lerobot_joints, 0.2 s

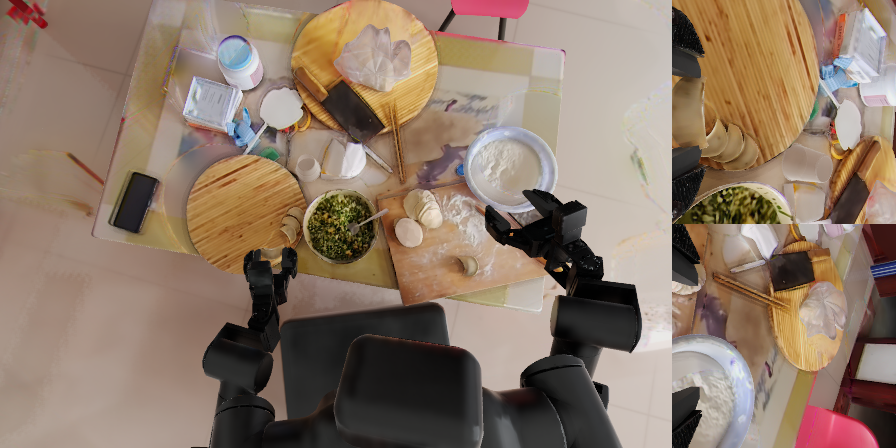R joints 22 -15 -32 -155 -8 74 38, 372 -331 258, 78 21 -58, 26 -97 0, 82. L joints 36 22 0 -144 32 49 24, 332 223 119, 74 -2 -67, -4 -100 -1, 56. Camera 221 68 1149, 15 -2 -99, -13 -99 0
{"right_j1.pos": 22.4, "right_j2.pos": -15.0, "right_j3.pos": -32.0, "right_j4.pos": -154.8, "right_j5.pos": -8.5, "right_j6.pos": 74.1, "right_j7.pos": 38.2, "right_grip.pos": 100, "left_j1.pos": 36.4, "left_j2.pos": 22.2, "left_j3.pos": 0.0, "left_j4.pos": -144.3, "left_j5.pos": 32.1, "left_j6.pos": 49.4, "left_j7.pos": 23.9, "left_grip.pos": 68}

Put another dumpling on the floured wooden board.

{"right_j1.pos": 22.4, "right_j2.pos": -15.0, "right_j3.pos": -32.0, "right_j4.pos": -154.8, "right_j5.pos": -8.5, "right_j6.pos": 74.1, "right_j7.pos": 38.2, "right_grip.pos": 100, "left_j1.pos": 36.3, "left_j2.pos": 22.2, "left_j3.pos": 0.1, "left_j4.pos": -144.3, "left_j5.pos": 32.1, "left_j6.pos": 49.4, "left_j7.pos": 23.8, "left_grip.pos": 66}
